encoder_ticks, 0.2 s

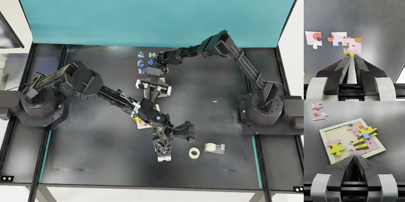R joints -28 50 -6 -117 -84 45, 41 10 15, -89 21 -41, 22 97 1, 0. L joints -21 45 -29 0 74 -28, -190 -46 50, 0 -1 -100, -99 -14 0, 4. Camera -773 -23 1254, 56 1 -83, 3 -100 0
1728,2611,1975,718,1097,2559,0,1810,2556,1716,2052,2890,1725,4

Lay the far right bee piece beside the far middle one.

1725,2617,1976,706,1107,2565,0,1781,2627,1644,2049,2908,1704,0
